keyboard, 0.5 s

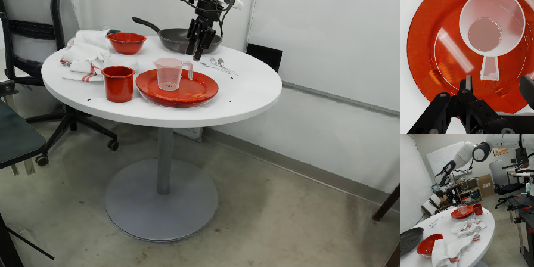R 1 246 850, -26 96 -10, -38 0 93, 59. Camera 361, 5 53 85, 99 -10 0

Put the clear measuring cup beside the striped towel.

> a3 f16 s3 x1
